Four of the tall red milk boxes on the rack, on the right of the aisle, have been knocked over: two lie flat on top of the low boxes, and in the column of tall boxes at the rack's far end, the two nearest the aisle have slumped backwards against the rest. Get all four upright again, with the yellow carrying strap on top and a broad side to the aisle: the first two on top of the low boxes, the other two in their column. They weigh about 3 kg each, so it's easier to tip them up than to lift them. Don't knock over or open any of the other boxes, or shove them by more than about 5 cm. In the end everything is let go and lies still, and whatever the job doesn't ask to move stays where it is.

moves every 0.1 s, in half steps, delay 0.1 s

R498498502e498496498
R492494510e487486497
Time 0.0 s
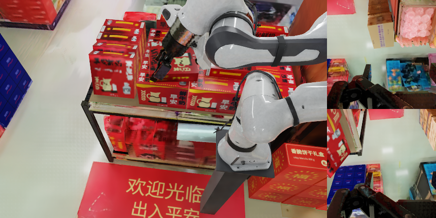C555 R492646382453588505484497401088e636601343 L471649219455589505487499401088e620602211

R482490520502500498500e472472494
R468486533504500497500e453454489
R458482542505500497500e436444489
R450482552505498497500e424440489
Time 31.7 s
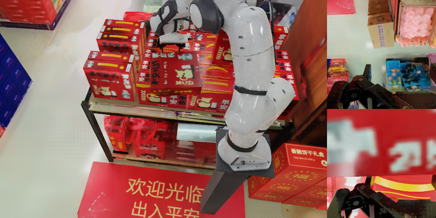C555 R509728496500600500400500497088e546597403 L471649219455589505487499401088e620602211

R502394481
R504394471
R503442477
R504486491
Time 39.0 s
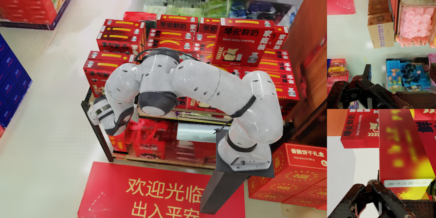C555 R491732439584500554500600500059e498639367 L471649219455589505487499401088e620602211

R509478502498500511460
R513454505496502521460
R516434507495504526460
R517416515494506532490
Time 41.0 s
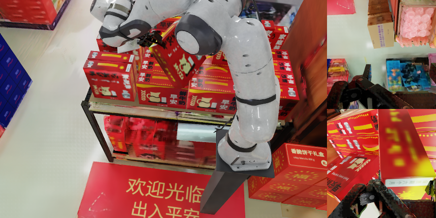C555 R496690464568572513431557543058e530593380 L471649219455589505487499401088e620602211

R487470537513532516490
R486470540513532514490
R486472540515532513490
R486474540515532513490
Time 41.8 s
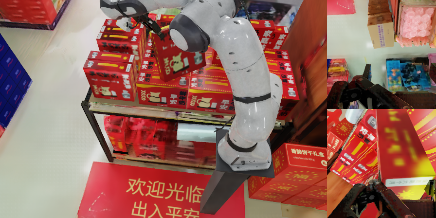C555 R495685477557582497455535582058e528599389 L471649219455589505487499401088e620602211

R486480540516532509490
R486482542518532506490
R486482540517532505490
R486484542519532504490
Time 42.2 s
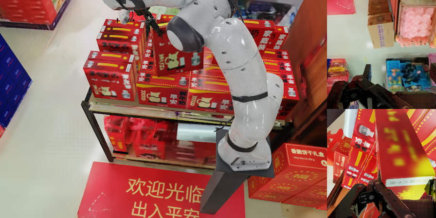C555 R495684484552585492476523594058e527604394 L471649219455589505487499401088e620602211

R488486541519534504490
R488488539519532504490
R489490535517528503490
R489490527513518501490
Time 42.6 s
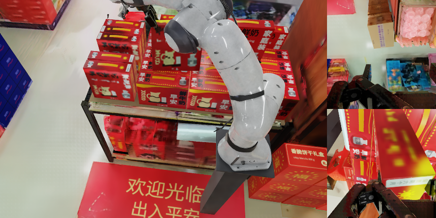C555 R494683490549587490500512599059e525609398 L471649219455589505487499401088e620602211

R485494517510510498490
R482498514511508496490
R480502512511508496490
R479508515511508496490
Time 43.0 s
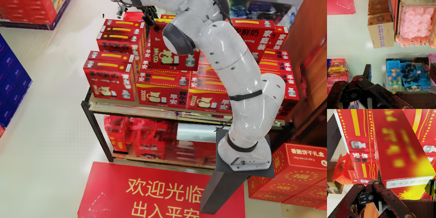C555 R493683492550586490510506599059e524613401 L471649219455589505487499401088e620602211

R477510515512510498490
R479512515510508498490
R481512514509502502490
R500500500500500500490
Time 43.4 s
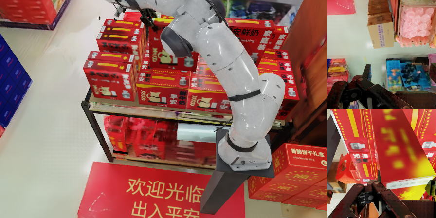C555 R492683492553584490514503599060e522616401 L471649219455589505487499401088e620602211

hold
hold
hold
R500500492
R498500482
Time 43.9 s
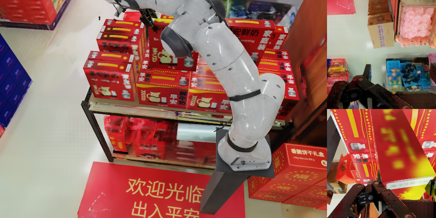C555 R492683492553584490515502599060e522615401 L471649219455589505487499401088e620602211

R496500472502498500490
R495500468
R497502478
R499502484
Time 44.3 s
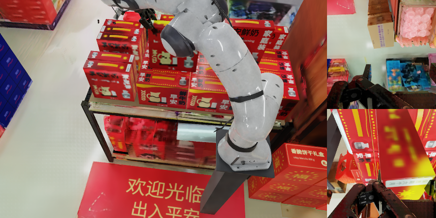C555 R491683487553584491514502599058e523611397 L471649219455589505487499401088e620602211

R499504486500498502490
R498504482
R498504482
R499504484
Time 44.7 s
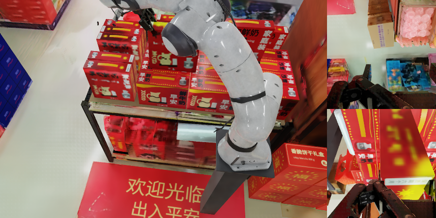C555 R491683484553585492513501599057e523607394 L471649219455589505487499401088e620602211

R499506484500500500490
R498506482
R499506486
R500506490
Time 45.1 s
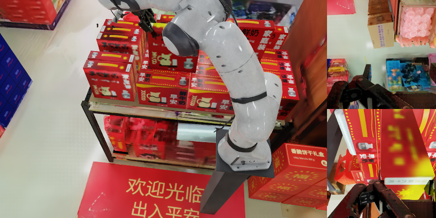C555 R491683482553585493512500599057e524606392 L471649219455589505487499401088e620602211

R500506492
R500506492
R500506492
R500506492
R500506492
R500506492
R500506492
R500506492
R500506492
R500506492
R500506492
R498504492500500498531
R498504492500500498531
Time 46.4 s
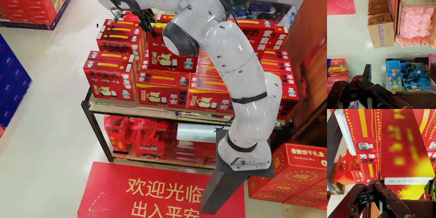C555 R491683482553585493512500599057e524605392 L471649219455589505487499401088e620602211

R498502492500500498531
R495498497500500500524
R488476501500500502515
R484458503500500502506
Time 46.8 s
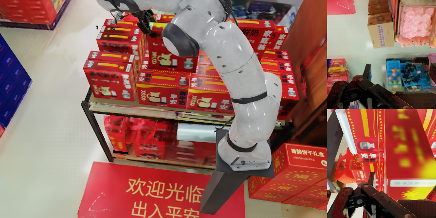C555 R490683481553584493512501599085e523605391 L471649219455589505487499401088e620602211

R478428501
R473414498
R479406478
R490408461
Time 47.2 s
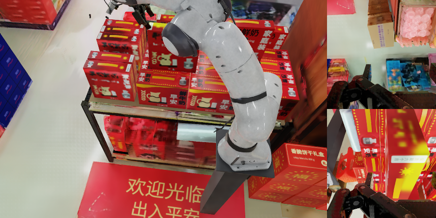C555 R486669479553585493512501599088e524605392 L471649219455589505487499401088e620602211

R503410448
R506410443
R505450466
R503486493
